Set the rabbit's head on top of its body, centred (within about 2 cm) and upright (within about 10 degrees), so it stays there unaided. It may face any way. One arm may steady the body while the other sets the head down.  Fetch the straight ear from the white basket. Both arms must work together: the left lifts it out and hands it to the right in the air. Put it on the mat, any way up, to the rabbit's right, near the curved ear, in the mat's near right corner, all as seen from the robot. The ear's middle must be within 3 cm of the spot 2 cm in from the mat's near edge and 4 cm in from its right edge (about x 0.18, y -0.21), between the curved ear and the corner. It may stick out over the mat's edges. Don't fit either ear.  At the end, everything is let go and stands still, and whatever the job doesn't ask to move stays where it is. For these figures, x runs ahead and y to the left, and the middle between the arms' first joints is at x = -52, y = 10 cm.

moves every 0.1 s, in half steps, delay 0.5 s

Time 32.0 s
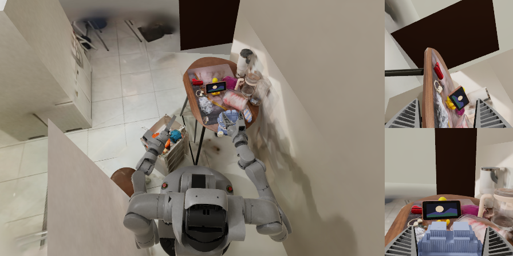C559 R562757433491520598600500509096e595770277 L475771427536512592538408497074e443770264

hold
hold
hold
R503496480
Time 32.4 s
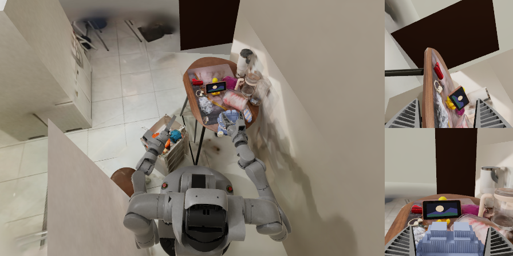C559 R562757433491521597600500509099e594770277 L475771427536512592538408497074e443770264

R504492462
R503502440
R503508428496498498500
R501510436
R499516444492500500500
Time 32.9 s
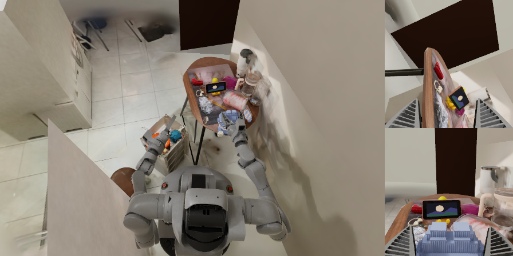C559 R562756433491521597600500509099e595770276 L475771427536512592538408497074e443770264

R500518448490500500500e494492458
R500516454492500498500
R498516462494498500500
R501514470494498500500
